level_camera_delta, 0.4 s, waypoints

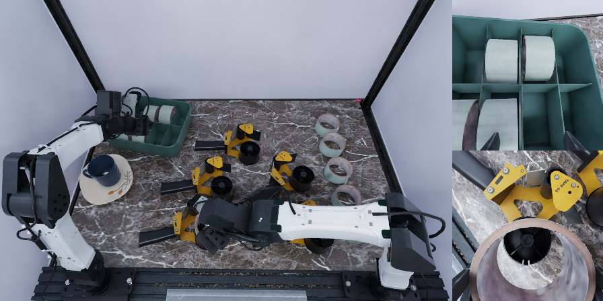R -57 723 253, -49 81 32, 58 3 81, 87. L -306 720 615, 25 73 64, 97 -14 -22, 56. Camera 860, -2 82 57, 100 2 0

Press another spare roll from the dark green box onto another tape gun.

R490520500500504502482 L476514508498500511499
